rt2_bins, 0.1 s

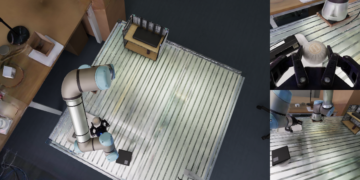R 209 -261 110, -73 44 -52, 51 86 0, 60. Camera 504 -239 1419, -11 23 -97, 90 44 0

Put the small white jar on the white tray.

0 120 119 116 128 128 130 196
